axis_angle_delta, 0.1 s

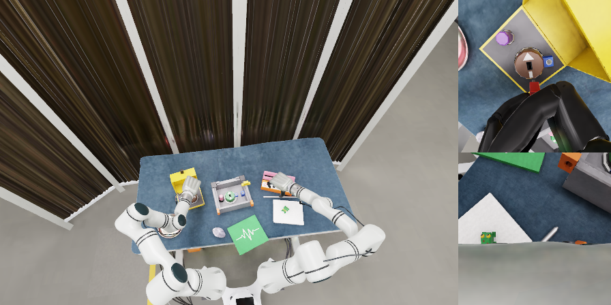R 413 -236 106, -23 29 -93, 79 61 0, 61, tips -22 88 121, -35 137 137, -30 86 77, -42 85 60, -61 80 54. L 463 203 107, 3 -1 -100, 89 -46 4, 11, tips 8 95 106, 32 109 138, 31 83 84, 45 84 68, 61 80 58. Camera -95 34 1296, 55 -3 -83, -10 -99 -3

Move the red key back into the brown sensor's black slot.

right position: 0.0 0.0 0.0; gripper: 6.8; thumb: 0.0 0.0 0.0; index: 0.0 -0.1 0.0; middle: 0.0 0.0 0.0
left position: 0.1 0.7 -1.0; rotation: -0.03 0.02 1.00 3.1; gripper: 0.0; thumb: 0.0 0.0 0.0; index: 0.0 0.0 0.0; little: 0.0 0.0 0.0
